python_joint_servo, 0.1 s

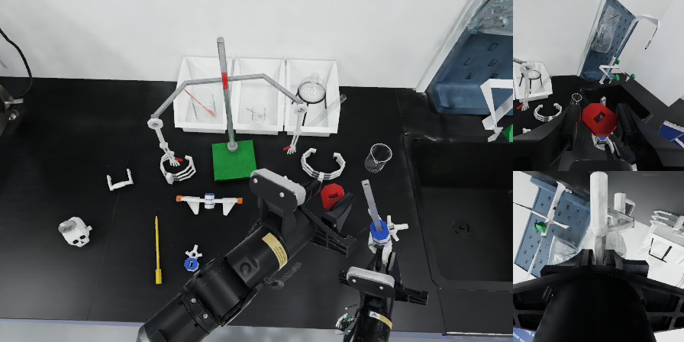R joints 33 89 -25 67 -63 -53, 346 -274 150, 90 -38 -20, 28 86 -42, 8. L joints -48 104 -105 7 20 -34, 379 -116 379, 69 -69 -22, -58 -71 39, 40. Camera 170 -13 839, 47 2 -88, 4 -100 0
right.servo_j([0.578, 1.559, -0.438, 1.173, -1.096, -0.932])
right.gripper.move(0.008)
left.servo_j([-0.842, 1.817, -1.833, 0.124, 0.342, -0.587])
left.gripper.move(0.040)

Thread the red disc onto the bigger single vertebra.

right.gripper.move(0.000)
left.servo_j([-0.863, 1.837, -1.814, 0.167, 0.286, -0.629])
left.gripper.move(0.000)
